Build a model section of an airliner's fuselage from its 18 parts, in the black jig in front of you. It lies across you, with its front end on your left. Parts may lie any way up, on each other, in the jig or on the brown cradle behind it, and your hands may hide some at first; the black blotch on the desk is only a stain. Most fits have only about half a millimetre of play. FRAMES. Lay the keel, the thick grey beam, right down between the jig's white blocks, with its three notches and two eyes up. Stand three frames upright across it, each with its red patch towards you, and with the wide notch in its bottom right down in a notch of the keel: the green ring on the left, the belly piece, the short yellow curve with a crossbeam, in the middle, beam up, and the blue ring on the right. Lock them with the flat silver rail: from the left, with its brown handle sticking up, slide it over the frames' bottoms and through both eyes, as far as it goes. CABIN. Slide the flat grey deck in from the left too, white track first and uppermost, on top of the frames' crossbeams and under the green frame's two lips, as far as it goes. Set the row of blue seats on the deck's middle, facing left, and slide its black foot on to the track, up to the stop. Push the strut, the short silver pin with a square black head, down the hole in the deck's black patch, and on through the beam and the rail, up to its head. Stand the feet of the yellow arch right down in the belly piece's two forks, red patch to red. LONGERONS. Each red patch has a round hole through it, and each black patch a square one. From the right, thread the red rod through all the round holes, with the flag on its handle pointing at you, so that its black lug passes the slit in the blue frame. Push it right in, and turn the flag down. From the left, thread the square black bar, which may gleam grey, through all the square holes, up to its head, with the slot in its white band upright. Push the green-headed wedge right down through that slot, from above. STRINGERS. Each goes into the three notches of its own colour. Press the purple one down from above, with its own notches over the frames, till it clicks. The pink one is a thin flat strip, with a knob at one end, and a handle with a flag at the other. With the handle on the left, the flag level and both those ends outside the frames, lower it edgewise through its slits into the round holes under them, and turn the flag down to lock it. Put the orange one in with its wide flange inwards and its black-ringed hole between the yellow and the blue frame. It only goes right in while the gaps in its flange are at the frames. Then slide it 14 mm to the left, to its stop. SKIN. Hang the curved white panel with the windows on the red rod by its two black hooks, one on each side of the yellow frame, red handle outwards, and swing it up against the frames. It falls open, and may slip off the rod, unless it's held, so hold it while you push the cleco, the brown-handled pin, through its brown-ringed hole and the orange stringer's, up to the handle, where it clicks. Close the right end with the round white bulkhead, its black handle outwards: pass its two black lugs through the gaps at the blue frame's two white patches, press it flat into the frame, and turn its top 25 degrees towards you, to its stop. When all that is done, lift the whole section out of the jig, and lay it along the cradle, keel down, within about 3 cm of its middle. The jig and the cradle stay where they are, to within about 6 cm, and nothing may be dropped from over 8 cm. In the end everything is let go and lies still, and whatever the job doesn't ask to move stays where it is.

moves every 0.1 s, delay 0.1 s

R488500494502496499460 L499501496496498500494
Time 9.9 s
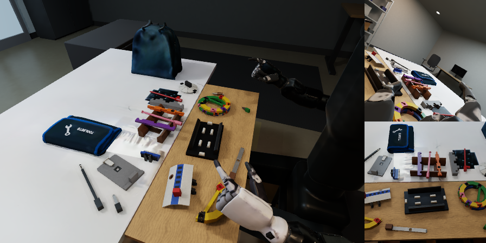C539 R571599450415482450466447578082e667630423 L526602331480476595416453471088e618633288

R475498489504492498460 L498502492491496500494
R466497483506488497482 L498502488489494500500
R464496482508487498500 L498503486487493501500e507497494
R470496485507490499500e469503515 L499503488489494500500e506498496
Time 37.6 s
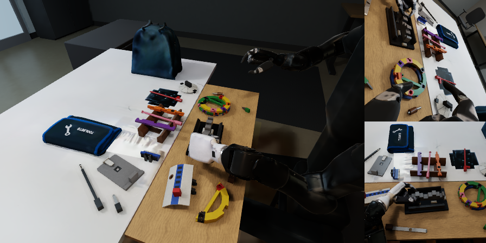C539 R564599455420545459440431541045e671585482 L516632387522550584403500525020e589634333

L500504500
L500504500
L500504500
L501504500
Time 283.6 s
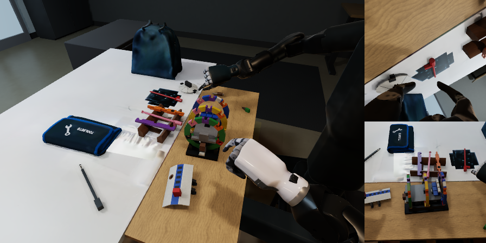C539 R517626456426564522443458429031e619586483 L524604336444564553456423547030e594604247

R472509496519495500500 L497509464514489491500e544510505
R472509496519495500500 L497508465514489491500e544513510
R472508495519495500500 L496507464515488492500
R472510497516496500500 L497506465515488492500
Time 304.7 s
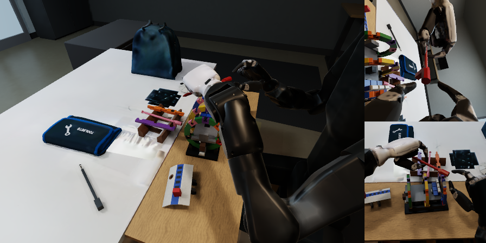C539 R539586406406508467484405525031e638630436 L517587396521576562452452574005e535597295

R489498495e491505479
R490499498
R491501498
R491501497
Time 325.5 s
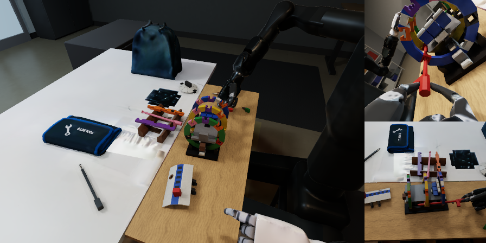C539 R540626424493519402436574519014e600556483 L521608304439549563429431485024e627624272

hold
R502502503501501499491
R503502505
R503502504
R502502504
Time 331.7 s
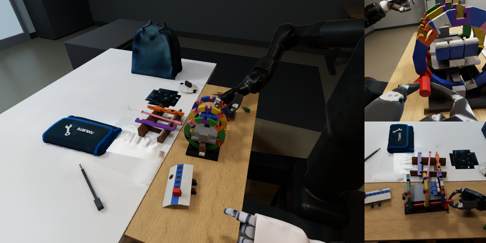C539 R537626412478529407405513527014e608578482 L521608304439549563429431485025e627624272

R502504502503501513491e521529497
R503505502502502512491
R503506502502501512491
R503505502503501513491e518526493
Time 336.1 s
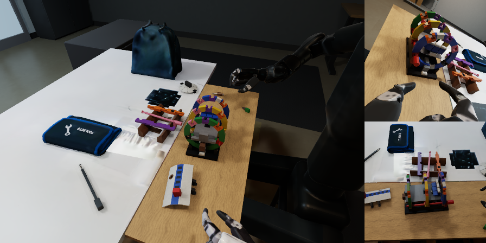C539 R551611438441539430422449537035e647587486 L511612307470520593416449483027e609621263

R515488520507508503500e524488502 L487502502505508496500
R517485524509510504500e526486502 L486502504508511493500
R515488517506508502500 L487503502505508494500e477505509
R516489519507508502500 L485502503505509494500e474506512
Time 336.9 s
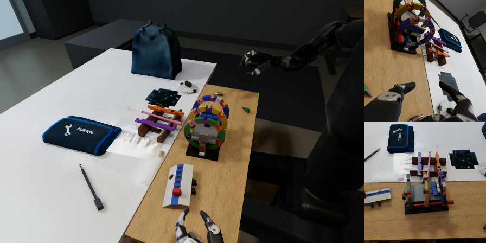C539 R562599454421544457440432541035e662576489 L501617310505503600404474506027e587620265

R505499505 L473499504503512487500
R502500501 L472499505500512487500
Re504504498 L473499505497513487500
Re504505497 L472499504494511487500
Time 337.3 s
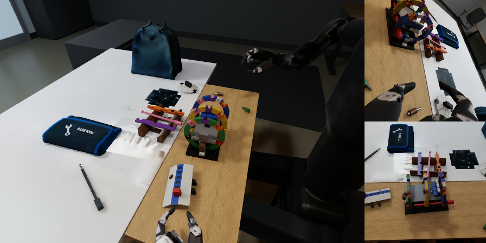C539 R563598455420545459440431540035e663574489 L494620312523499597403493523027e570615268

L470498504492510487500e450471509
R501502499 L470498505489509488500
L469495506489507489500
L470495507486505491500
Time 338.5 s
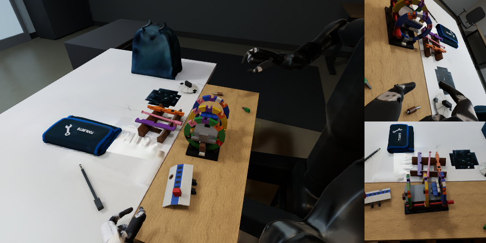C539 R563598456420545459440431541035e664574488 L466627317534544583411545512027e537588277

L482502503481493503500
L482501505483492505500
L481502506485493506500
L490499506491495504500
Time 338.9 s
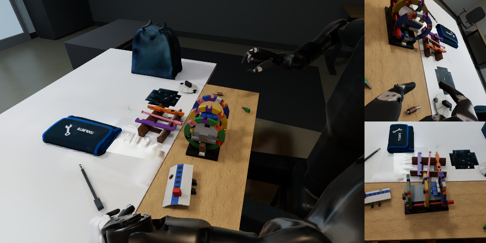C539 R563598456420545459440431541035e664574488 L460629317524563574409542494027e535584277

L490498506490492504500e484427487
L486503495481488506500e481419498
L480503490478483509500
Re503504498 L477505489476479510500
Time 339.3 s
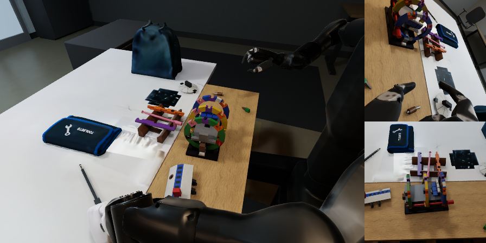C539 R563598456420545459440431541035e665574488 L456629324517567572408537487027e532573277

Re503504498 L476507486475476512500
L475506484474475514500
L474503486475476515500
L478501496478481515500
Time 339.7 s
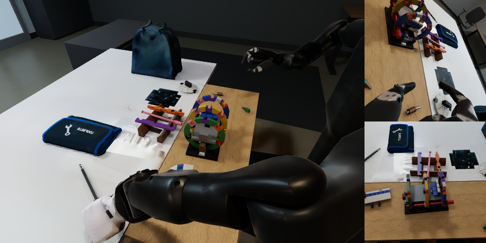C539 R563598456420545459440431541035e665575488 L447632319487582555414518452027e526559286

L483501511485490511500
L489505518493495507500
L492508513496496505500
L496511507498498502500e497506521
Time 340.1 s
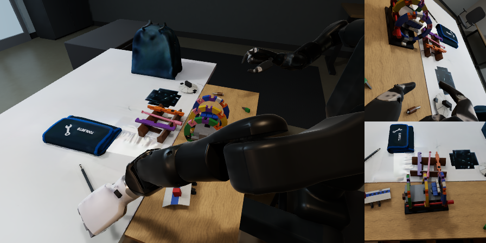C539 R563598456420545459440431541035e665575488 L442633323471586541419501441027e522557299

L498511503e497503519
L497507503
L496504506
L497505507
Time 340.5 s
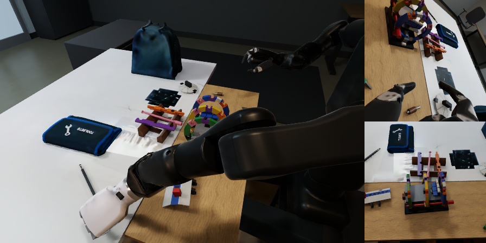C539 R563598456420545459440431541035e665575488 L441636323470587539420499440027e521559305

L498507505
L500508503e499503513
L501505502e499500511
hold
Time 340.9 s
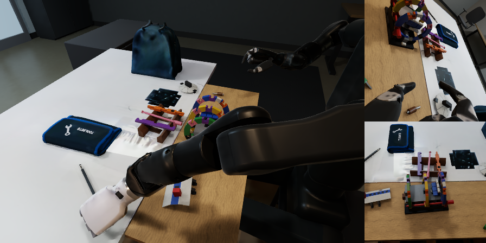C539 R563598456420545459440431541035e665575488 L441639324470587540420500440028e521560307

L498497503
L499498502
hold
hold
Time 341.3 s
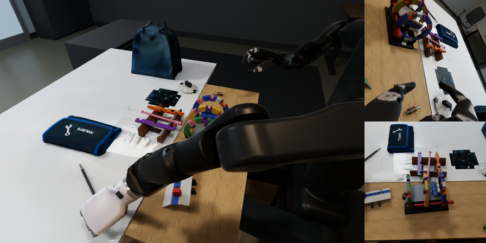C539 R563598456420545459440431541035e665575488 L440638324470587539420500440028e521560309

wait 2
L500503501
L499505502
L498506503
L499508503
L500508502
L500507502
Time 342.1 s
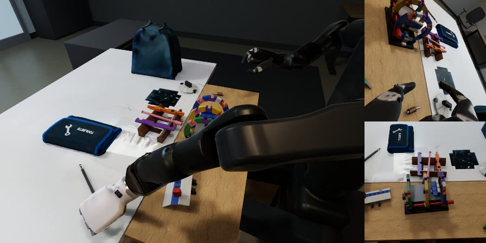C539 R563598456420545459440431541035e665575488 L439640326470587540420499441028e521562310

L500507502
L499507502
L499508502
L499508502
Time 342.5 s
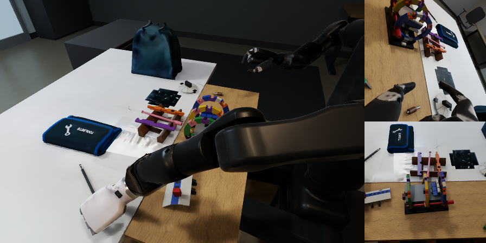C539 R563598456420545459440431541035e665575488 L438641327470587540420499441028e521564312

L501506501
L502504500
L501503499
L501502498
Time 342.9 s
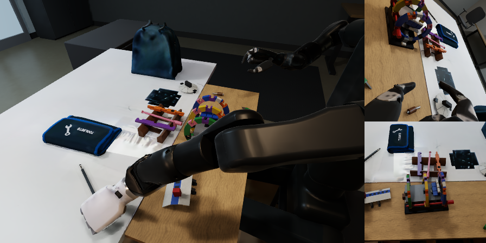C539 R563598456420545459440431541035e665575488 L439643327470587540419500441028e521566313

L501502499
L501501499
L501501498
L501501499
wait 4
L500500500500500500470
L499500500500500500470
L499500500500500500490
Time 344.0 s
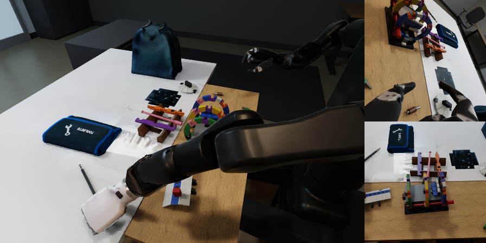C539 R563598456420545459440431541035e665575488 L439643327470587540419500441015e521566313

L500501499500500500490
L500500500500500500490
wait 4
L500486500
L499473500
L508465501500505500490
L513461501501510502490
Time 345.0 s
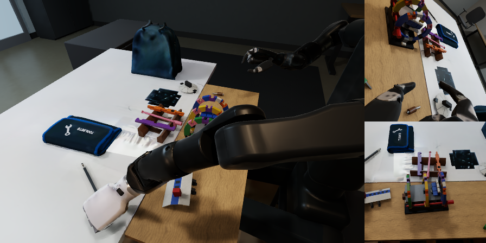C539 R563598456420545459440431541035e665575488 L441640328473588540418501442015e521561310

L524470499502515502490
L531480498502517501490
L522489496501510500490
L523492496501511500490
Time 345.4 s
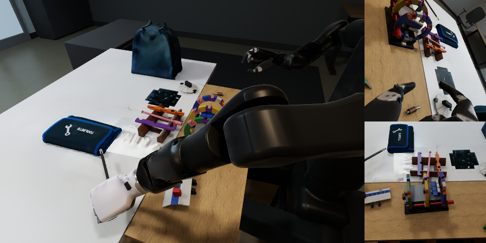C539 R563598456420545459440431541035e665575488 L450631329480587545409500459015e522548300

L528491500501516501490
L521492499502510500490e508492473
L522492495501510500490e509494470
L529491498502515501490
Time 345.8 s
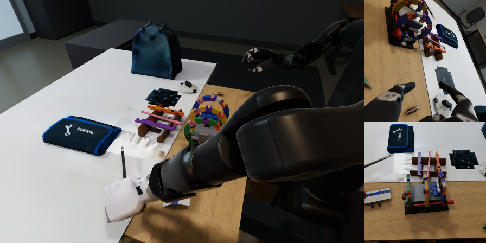C539 R563598456420545459440431541035e665575488 L459630329488587547403500477015e524543292

L523495497502510499490
L523494497501510499490
L529491501501516500490e513495471
L522493501502511500490e511499474
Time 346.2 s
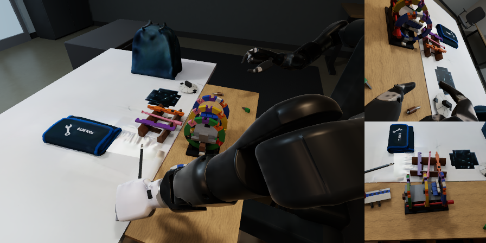C539 R563598456420545459440431541035e665575488 L471628330500587549400499501015e527541283

L520493496502509500490
L526496496501513499490
L524496499501511498490
L518495498501508500490e510500482
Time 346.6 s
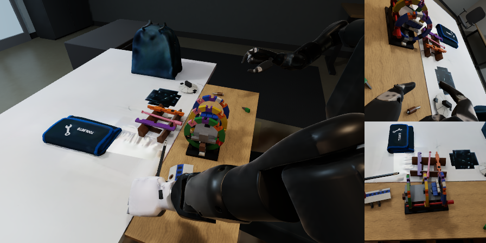C539 R563598456420545459440431541035e665575488 L479627329508587549401500515015e531540275

L517494501501509501490e510502483
L516495500502507500490
L512498498501505499490
L508502501501503499490
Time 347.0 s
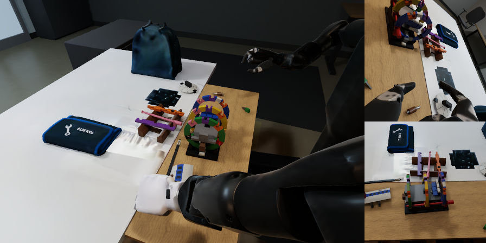C539 R563598456420545459440431541035e665575488 L484625330511586549403499525015e533540271

L504504504
L504506505
L504505506
L505506507500502500490
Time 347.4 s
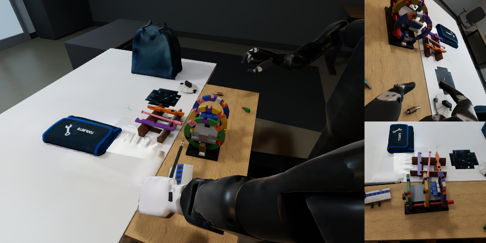C539 R563598456420545459440431541035e665575488 L486627330513586549403499526015e533541271

L504506507
L502503504e500506499
L501501503e501504497
hold
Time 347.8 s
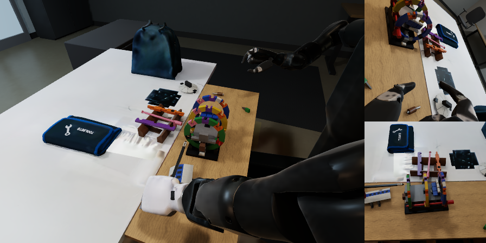C539 R563598456420545459440431541035e665575488 L487628332513586549404499527015e533542272

hold
hold
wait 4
L501499503
L501499506
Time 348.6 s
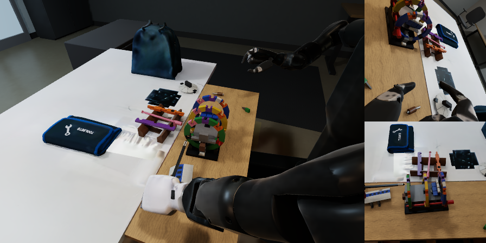C539 R563598456420545459440431541035e665575488 L487628332514586549404499528015e533543271

L501499506
L501499506
L501498507502500500490
L501498508
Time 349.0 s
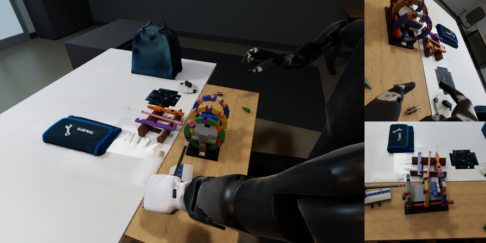C539 R563598456420545459440431541035e665575488 L488629333514586548404500527015e533543272

L500499507
L501499507
L501499507
L501500506
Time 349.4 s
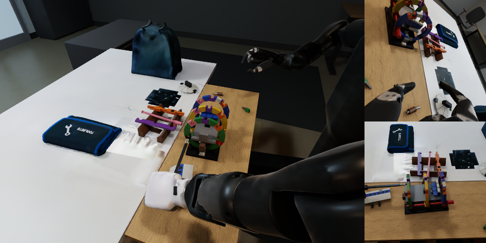C539 R563598456420545459440431541035e665575488 L489628334514586549404500528015e532543272

L500499506
L500499506
L500499507
L500499507
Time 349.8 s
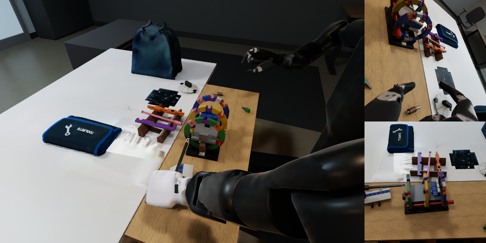C539 R563598456420545459440431541035e665575488 L489628336514586549404500528015e532543273

L500499506
L500499505
L500499505
L501499507
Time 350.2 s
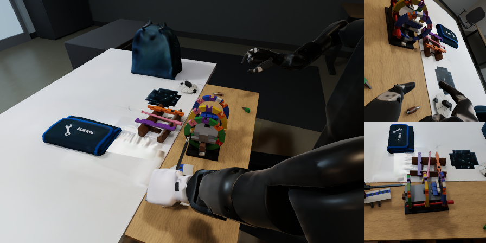C539 R563598456420545459440431541036e665575488 L489628337514586549404500527015e531543273

L501499508
L501499509
L502499510
L503500510
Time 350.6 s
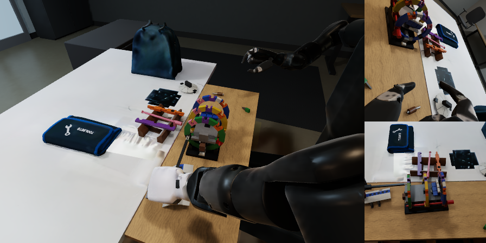C539 R563598456420545459440431541036e665575488 L489628339514586550404500527015e531543274

L503500509e495497510
L502500509e495496511
L502499510
L502499511
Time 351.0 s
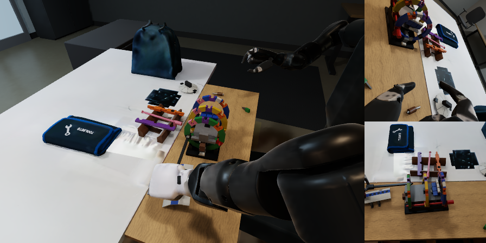C539 R563598456420545459440431541036e665575488 L490628342514586550404500527015e530542277

L502499511
L502499511
L503499510
L503500511
